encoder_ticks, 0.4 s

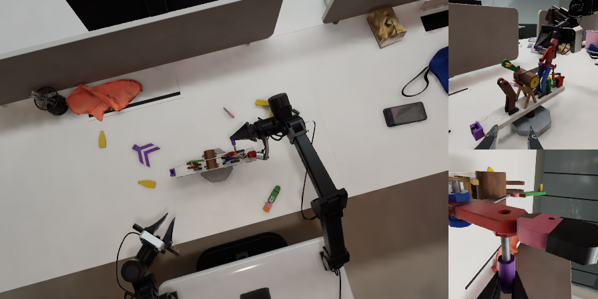R joints 8 133 127 -55 -70 -153, 489 -64 211, 1 95 -31, -2 31 95, 11. L joints 8 53 16 36 54 2, 287 204 210, 70 -71 -3, -71 -70 1, 24. Camera 277 27 1353, 16 -4 -99, -26 -97 0
2137,3565,3490,1424,1255,305,11,2142,2655,2226,2463,2662,2075,24

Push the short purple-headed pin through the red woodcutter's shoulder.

2142,3562,3500,1410,1269,300,0,2142,2655,2226,2463,2662,2075,25
